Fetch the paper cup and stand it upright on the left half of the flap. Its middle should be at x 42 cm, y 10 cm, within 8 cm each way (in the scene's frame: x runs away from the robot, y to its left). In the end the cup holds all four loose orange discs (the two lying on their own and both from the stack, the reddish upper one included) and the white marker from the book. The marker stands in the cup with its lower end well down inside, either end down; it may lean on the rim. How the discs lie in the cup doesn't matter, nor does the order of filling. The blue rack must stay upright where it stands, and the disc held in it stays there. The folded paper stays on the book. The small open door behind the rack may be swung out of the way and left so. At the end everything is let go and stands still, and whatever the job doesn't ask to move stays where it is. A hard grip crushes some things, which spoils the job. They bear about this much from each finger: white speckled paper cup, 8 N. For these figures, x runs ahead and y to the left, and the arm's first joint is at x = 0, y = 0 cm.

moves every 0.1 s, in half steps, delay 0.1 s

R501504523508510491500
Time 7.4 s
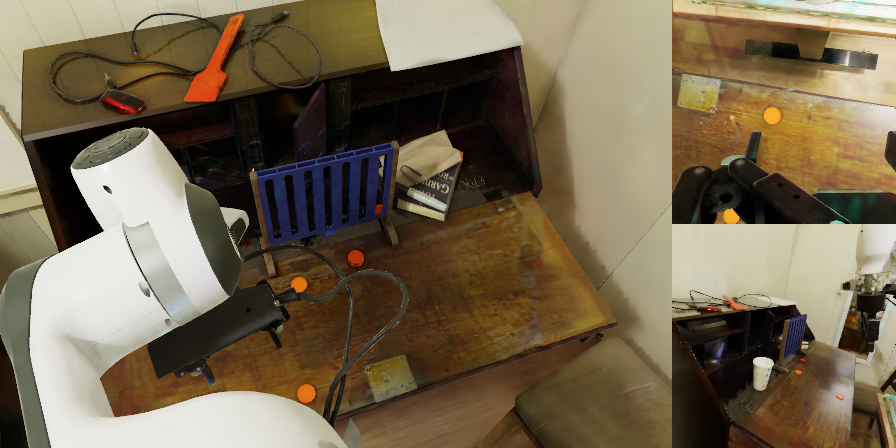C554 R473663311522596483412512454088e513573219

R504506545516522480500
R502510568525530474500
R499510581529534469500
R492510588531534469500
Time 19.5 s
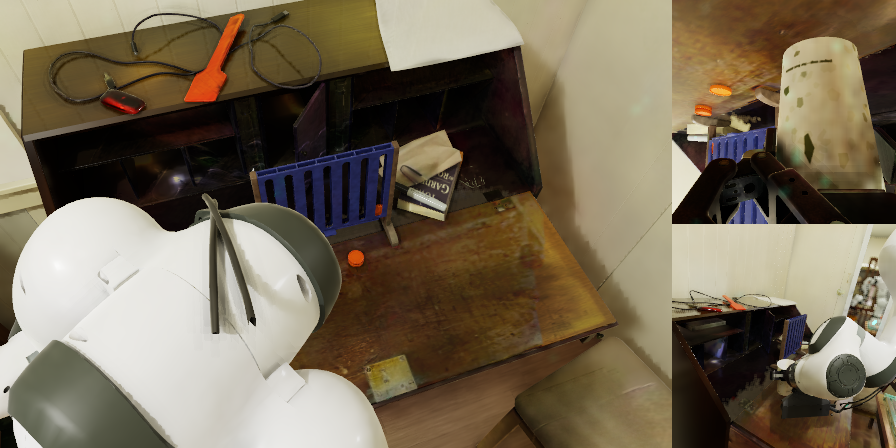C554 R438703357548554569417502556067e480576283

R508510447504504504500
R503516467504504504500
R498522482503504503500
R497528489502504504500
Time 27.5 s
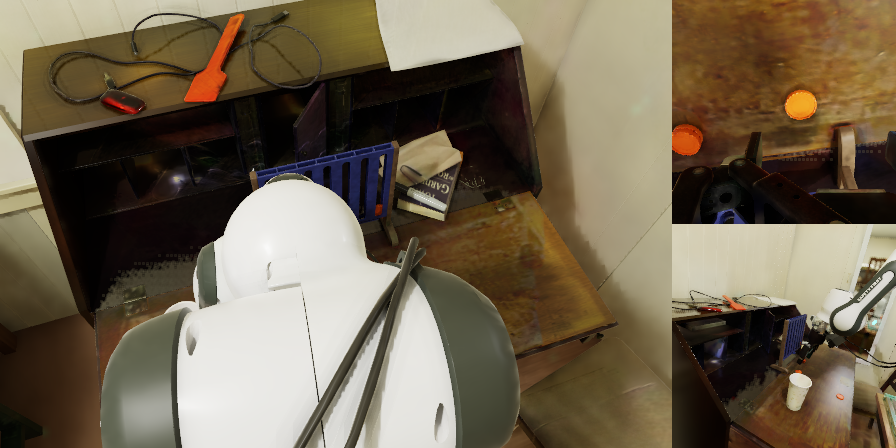C554 R483710373494597525401499484088e498570275

R504560525
R506554522
R509550522
R511542521
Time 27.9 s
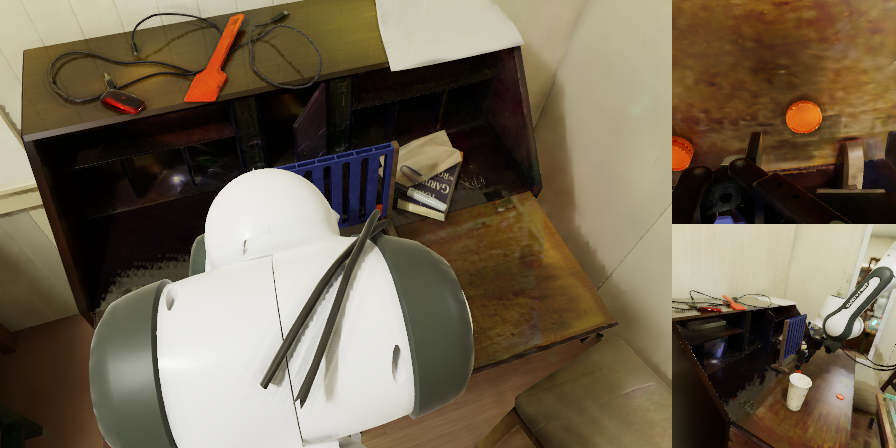C554 R482716373494597525401499483088e495572280

R509538519
R509536519
R508536518
R508536518
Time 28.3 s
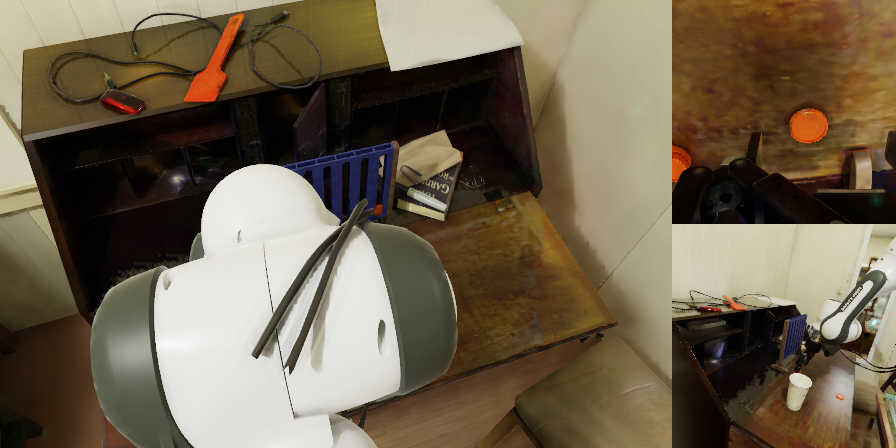C554 R483719374495597525402499483088e493573284

R506530517
R506526517
R506520517
R506518517
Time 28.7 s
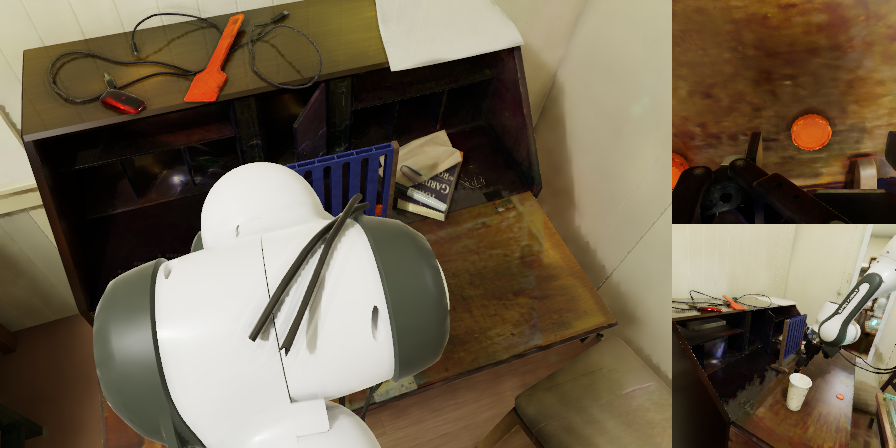C554 R483721374495597524402499483088e493574286

R505516515
R505516515
R505516513
R505512510
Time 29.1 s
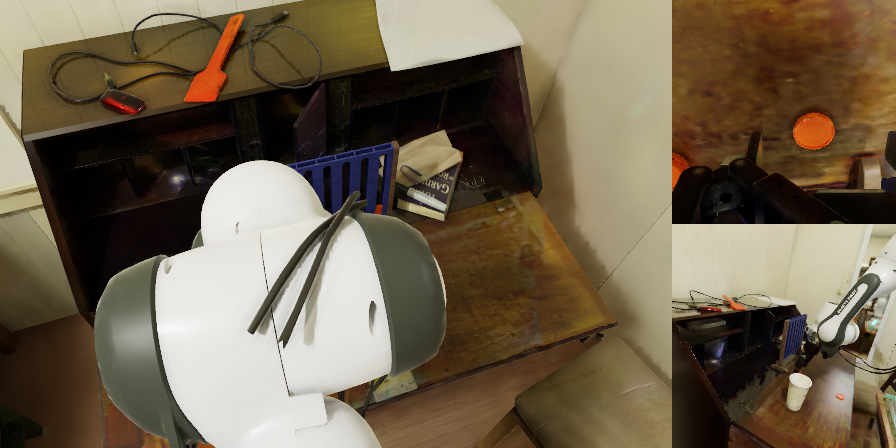C554 R483722375495597524401499483088e492575287

R503508506
hold
hold
R499494499
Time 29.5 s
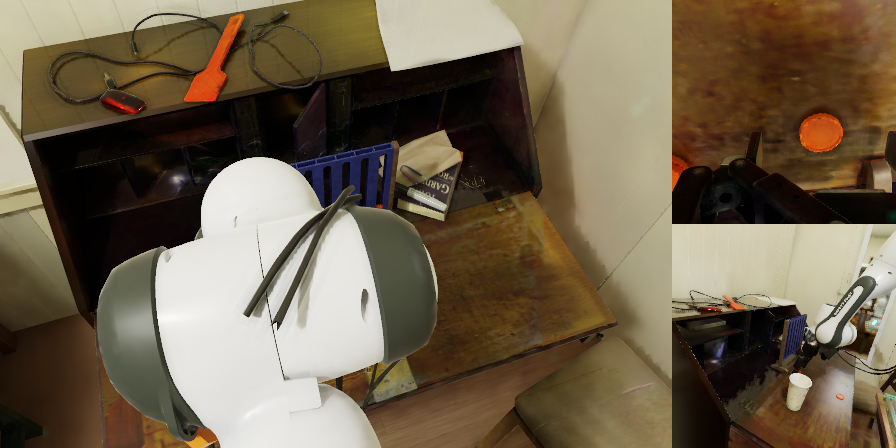C554 R484724376496597524401500484088e492576289

R500494497
R498496496
R498496496
R498496496
R498496496
R498496496
R498496496
R498496496
R498496496
R500496494
R500498494
R500500494
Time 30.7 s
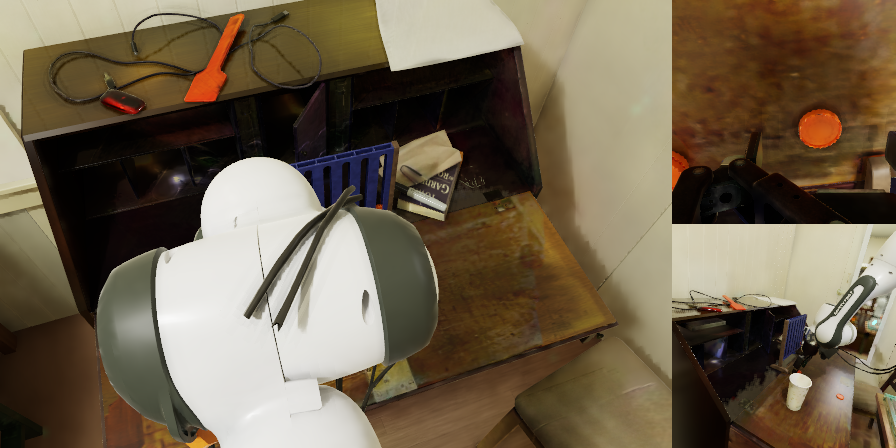C554 R484723377496597525401500484088e492576289

R500500494
hold
hold
hold
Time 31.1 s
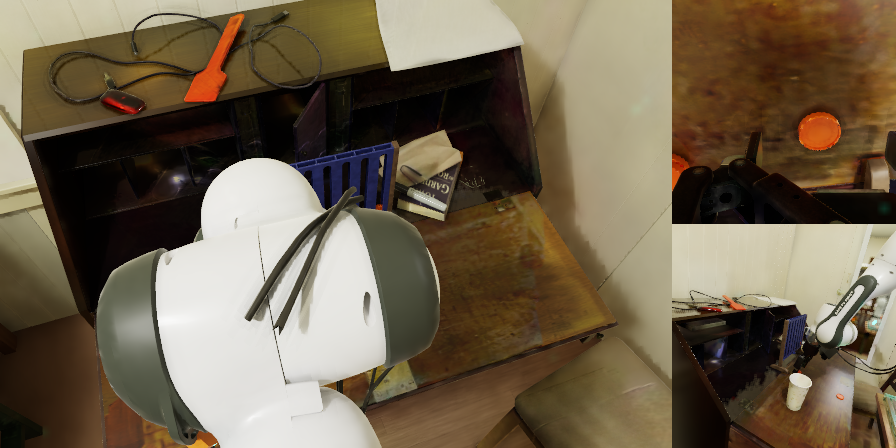C554 R484723376496597524401500484088e492576288

hold
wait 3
R503502503499500499460
R503502503499500499460
R503502503499500499460
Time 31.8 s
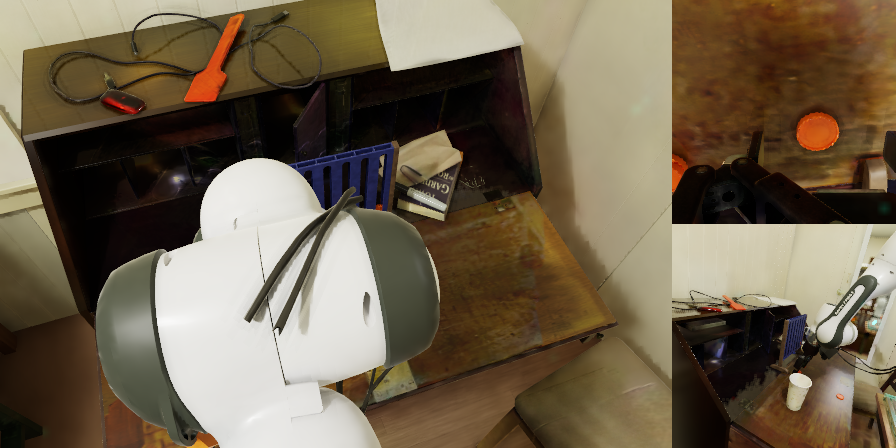C554 R483723376496597524401500483081e492576288

R503502503499500499460
R503502503499500499460
R503502503497500500460
R501502501499502501460
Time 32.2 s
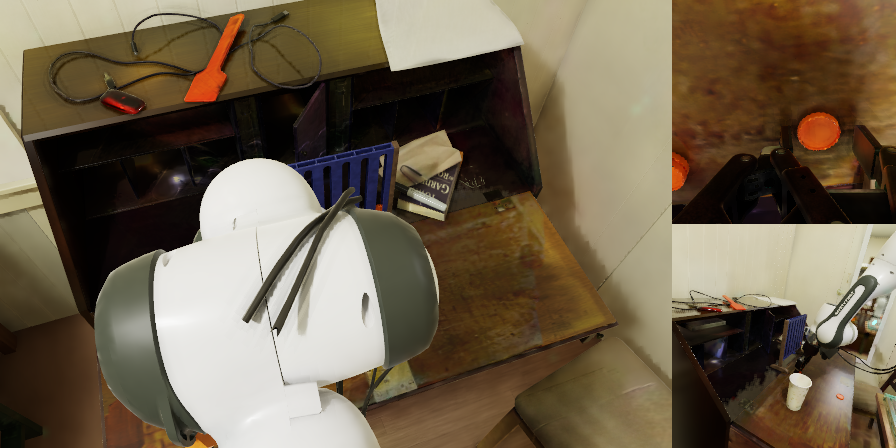C554 R484723376496597524402500483038e492576288

R500502503500502500462
R500500506500502500471
R500500506500500500471
R500500506500500500471
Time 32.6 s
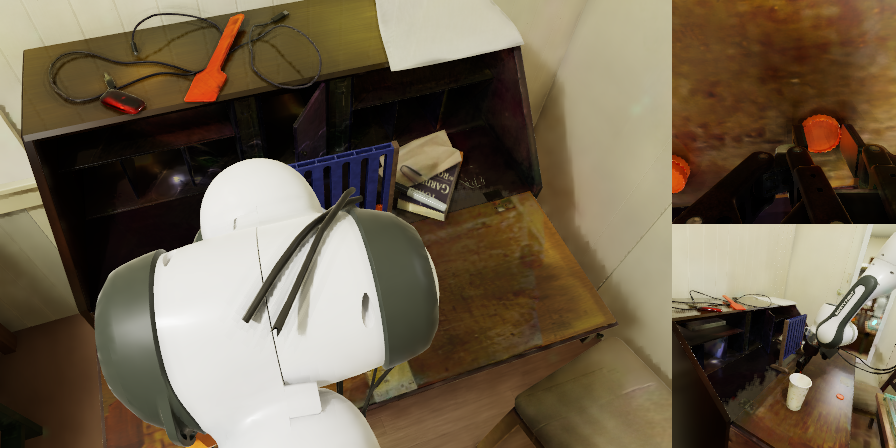C554 R484723376496597524401500483030e492576288

R500502503
R497456500
R494410497
R481368488497498500490
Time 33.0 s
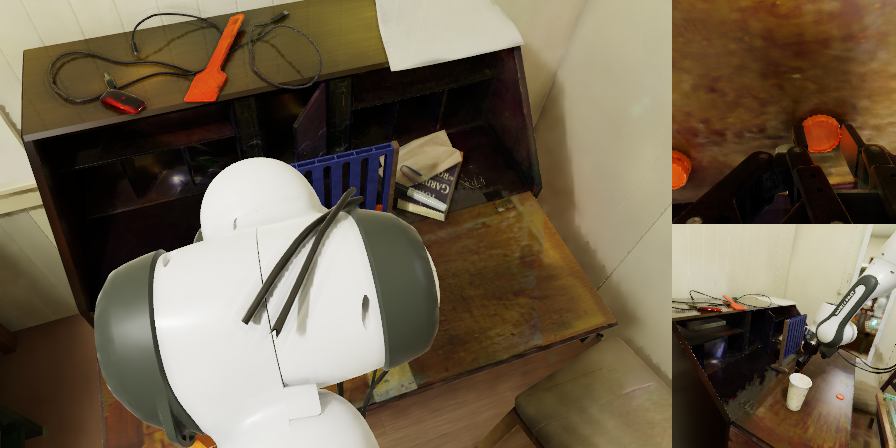C554 R484722377497597524401501483030e492575286

R467342474
R446344452493494504490
R430356437492492503490
R421394429490490502490
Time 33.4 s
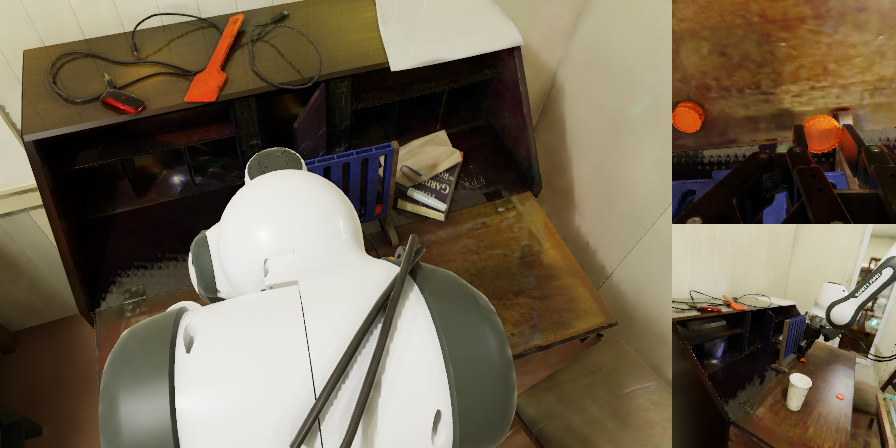C554 R479699374497598520402501481030e500568270

R415426429490490502490
R416454432490490499490
R437476450493492499490
R437490453493490499490
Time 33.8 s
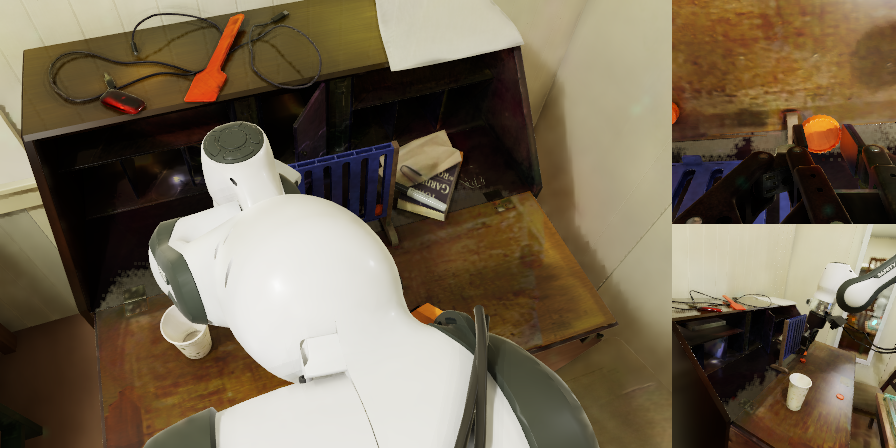C554 R469689366497599515403500477030e505566260

R433498449491490497490
R420500442490488499490
R432498453492492500490
R429500453492492500490
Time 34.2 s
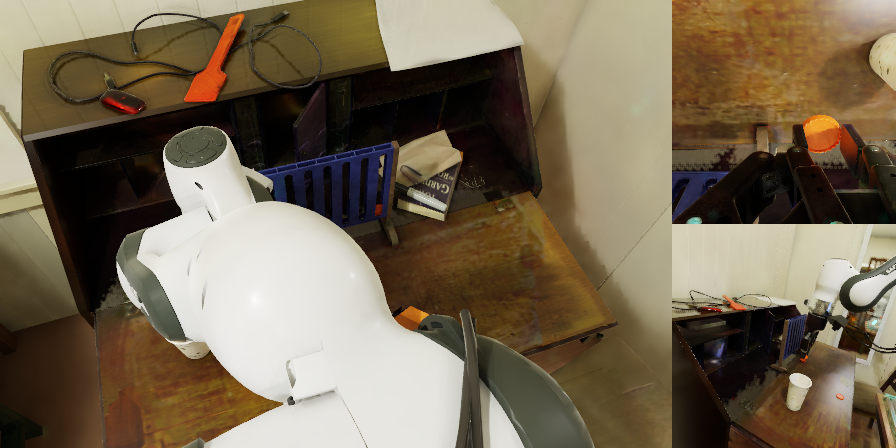C554 R460689359498599511404501472030e505566258

R426500450492492500490
R414502442489490500490
R428502454490492502490
R431510457490492502490
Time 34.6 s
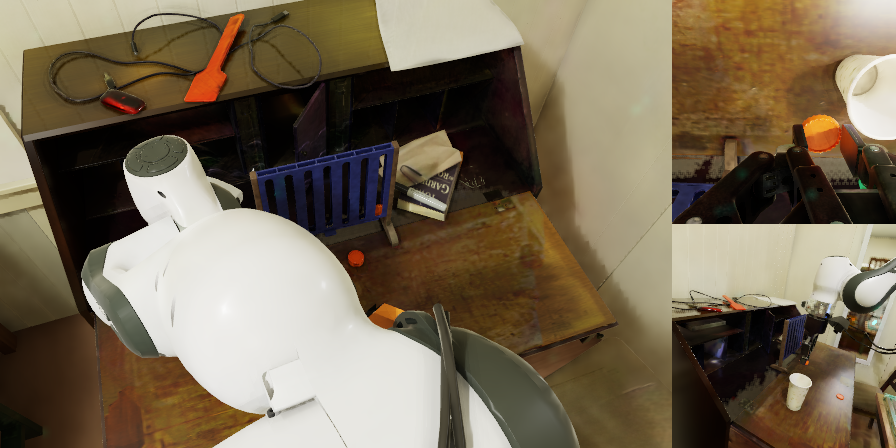C554 R451689352500600506405502468030e504566258

R435518461492494500490
R436524463490494499490
R438524467490494499490
R444524472492496500490
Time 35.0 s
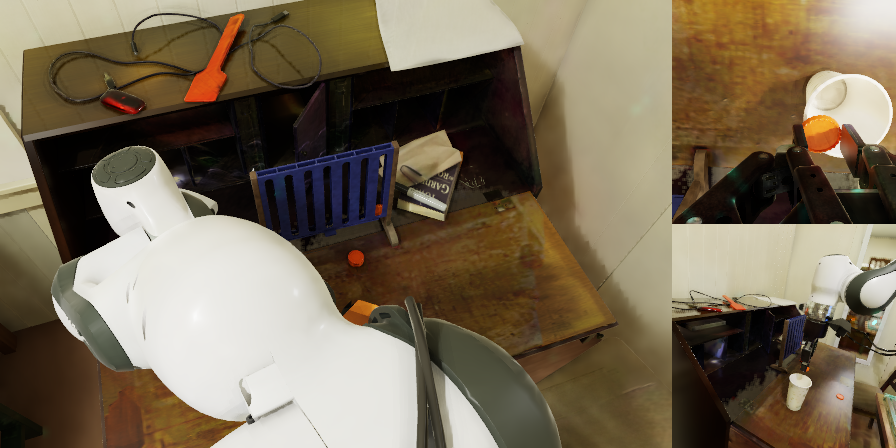C554 R443691345500600503407501464030e502566258

R457518482494498500490
R469522490
R476524494
R479526497
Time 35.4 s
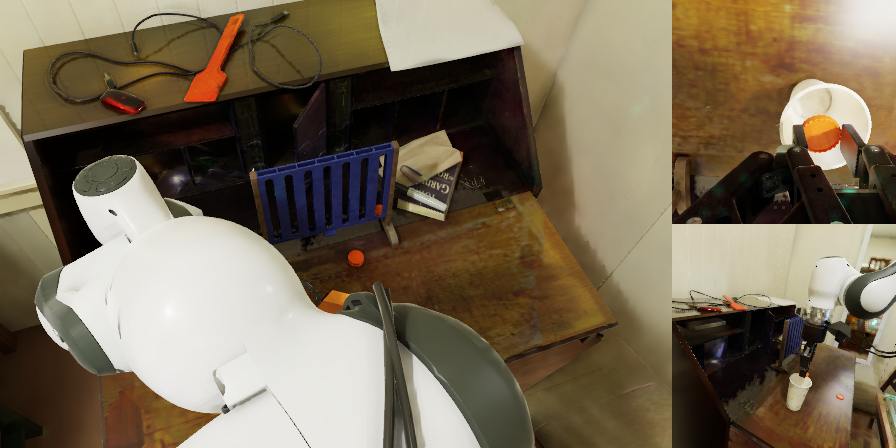C554 R440693343501600501407502463030e500566260

R479528499
R477528501
R476528502
R476526502
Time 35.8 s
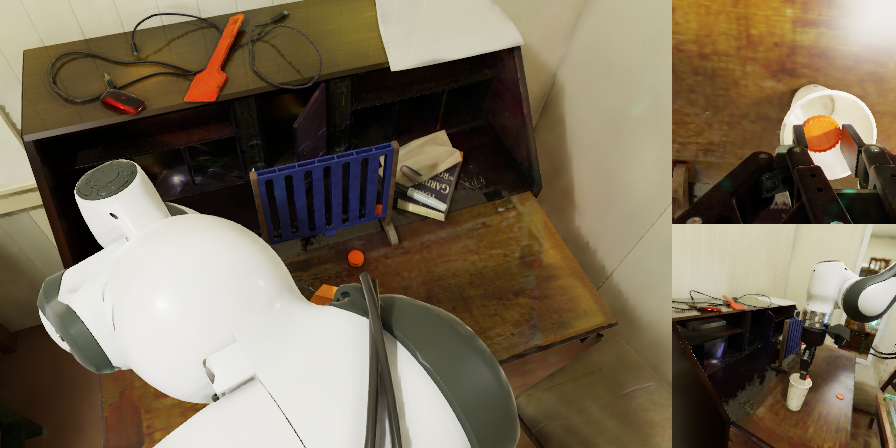C554 R441695343503600500407502463030e498567261

R476522502
R477516501500500506490
R477512501500500506490
R477510501500500506490
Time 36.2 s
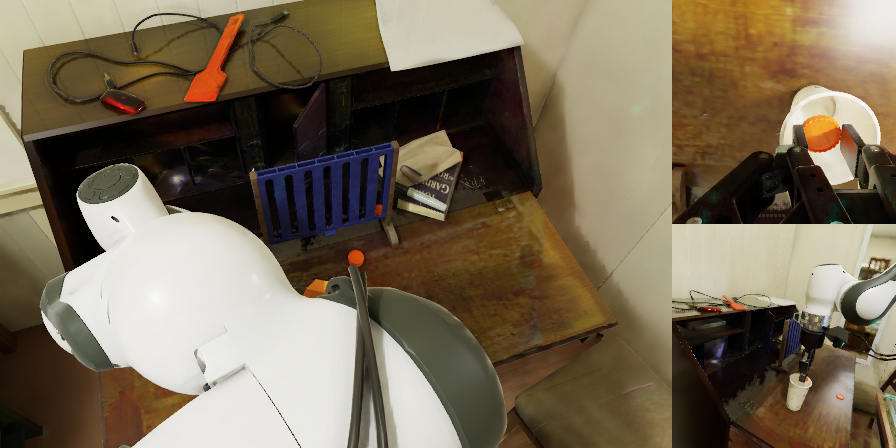C554 R441697343503600500407502463030e497567262

R477510501500500506490
R477510501500498506490
R480510501
R486506501
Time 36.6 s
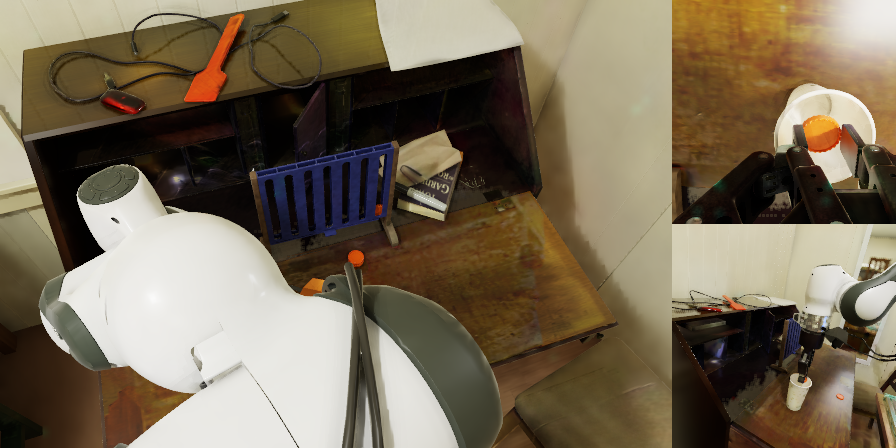C554 R439698343501600500407501463030e497567263

R492504500
hold
hold
hold
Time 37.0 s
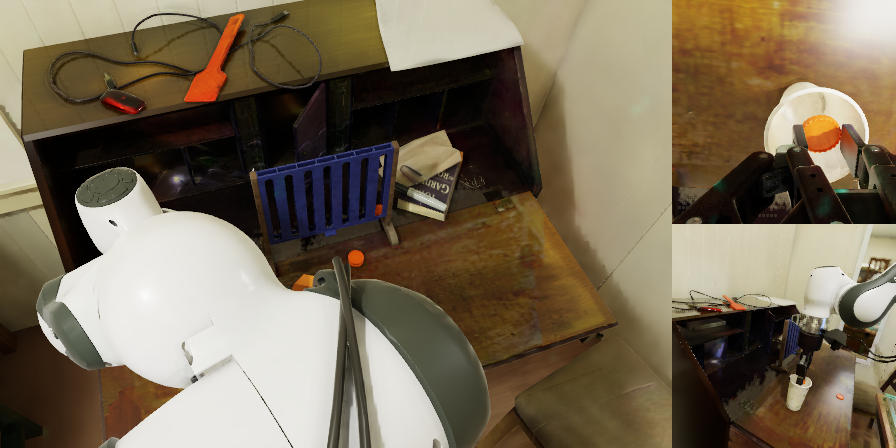C554 R438699343500600500407500462030e496567264

hold
hold
hold
R514460494500502500540
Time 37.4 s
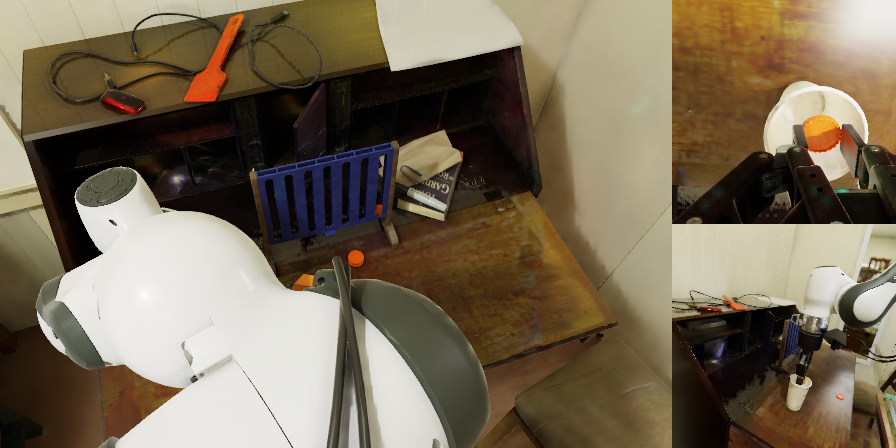C554 R437699343500600500408500462030e496567263

R525422491500502500540
R554426477500502500540
R581440466500502500540
R603464457501502499540
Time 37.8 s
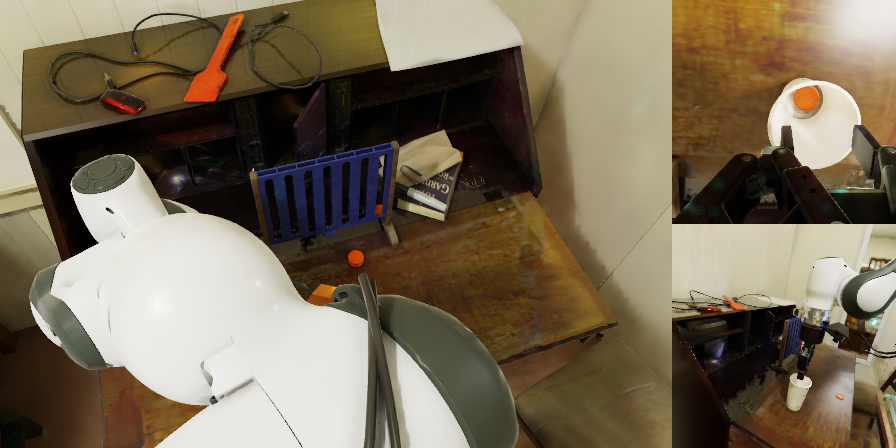C554 R439692343499600500407499463051e499567260

R617484448500502497532
R620494442500502497524
R615494441501502499515
R613496441501502499506
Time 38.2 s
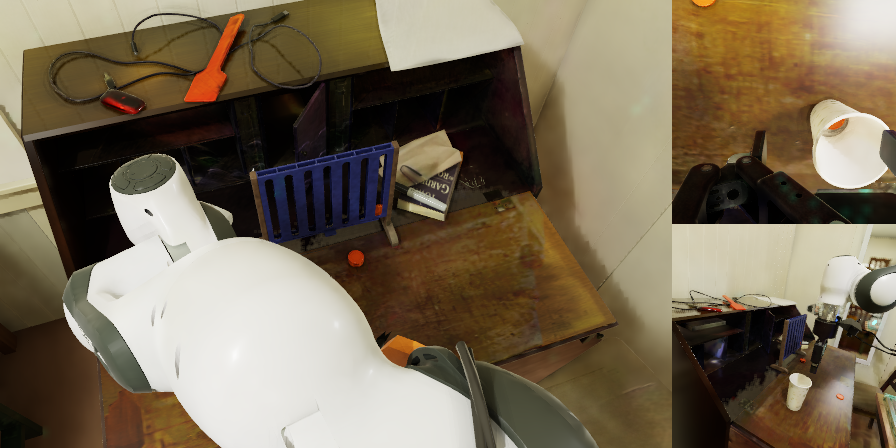C554 R452690339499600499407499464085e508566251

R613498441
R610502441
R606516442
R601528444
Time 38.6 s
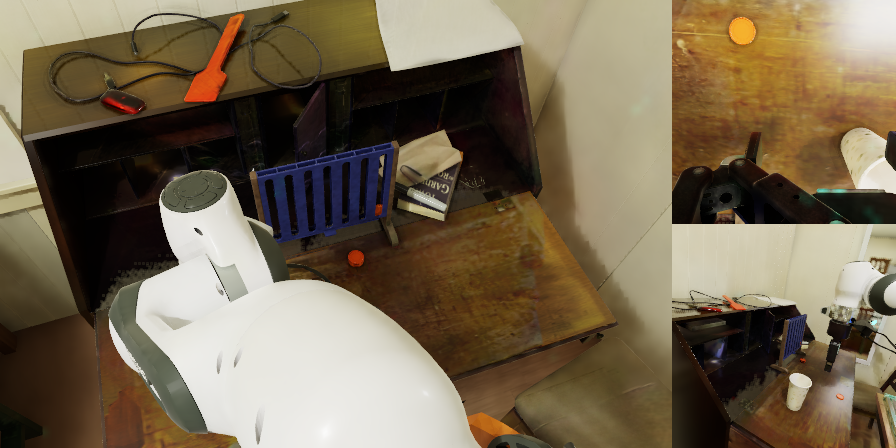C554 R468691332499600499406499465088e516568241

R596538447503502500500
R583552455
R571566462
R561576467
